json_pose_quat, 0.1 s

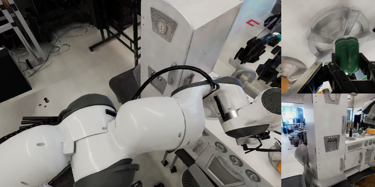R 863 -198 327, 46 4 -88, 35 91 23, 42. Camera 299 -251 987, 31 51 -80, 86 -52 0
{"arm": {"position": [0.863, -0.198, 0.327], "rotation": [0.229, 0.203, 0.949, 0.071], "gripper": 0.042}}

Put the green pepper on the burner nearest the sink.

{"arm": {"position": [0.868, -0.203, 0.319], "rotation": [0.234, 0.210, 0.946, 0.075], "gripper": 0.002}}
